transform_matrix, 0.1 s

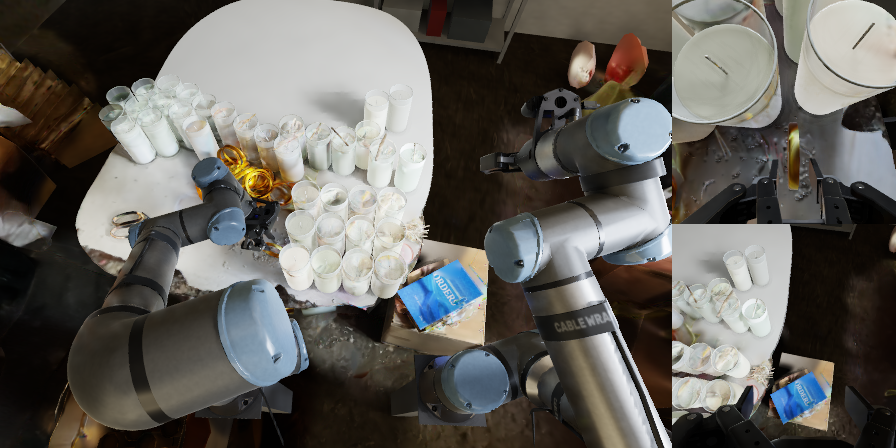R 370 -332 429, 49 1 -87, 0 -100 -1, 88. L 361 212 93, -7 -25 -97, -96 26 0, 34. Camera -88 -9 1011, 49 3 -87, 3 -100 -2
right matrix: 0.870 -0.002 0.492 0.370 -0.009 -1.000 0.011 -0.332 0.492 -0.014 -0.870 0.429; gripper: 0.088
left matrix: -0.255 -0.965 -0.067 0.361 -0.931 0.264 -0.251 0.212 0.260 -0.002 -0.966 0.093; gripper: 0.034

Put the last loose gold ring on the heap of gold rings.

left matrix: -0.254 -0.965 -0.069 0.361 -0.931 0.263 -0.252 0.210 0.261 0.001 -0.965 0.087
